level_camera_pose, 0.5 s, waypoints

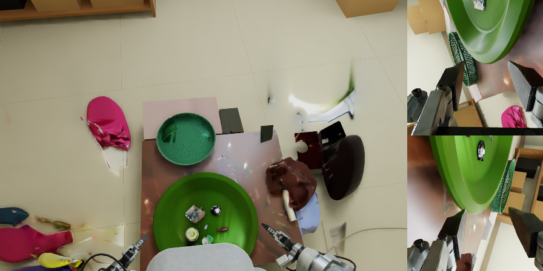R 217 1153 214, -66 38 65, -39 -91 13, 47. L -237 1154 173, 53 38 76, -36 91 -21, 47. Camera 1250, -1 88 47, 100 2 0
R554788303434538565461409513047 L441789293553538576464591479047

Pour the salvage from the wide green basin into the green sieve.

R555791300434541563451413506047 L441792290553542573453587484046
